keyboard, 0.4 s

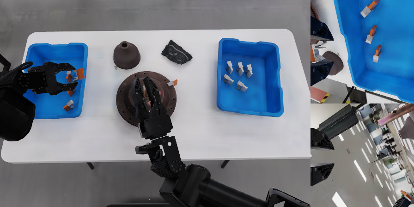R -38 599 310, -29 -20 94, -85 -41 -35, 25. L -286 706 388, 29 81 52, -13 -50 85, 39. Camera 864, 0 93 38, 100 0 0

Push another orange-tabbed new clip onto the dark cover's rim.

R> a1 w3 L> d36 r16 s1 i6 e7 l3 x39
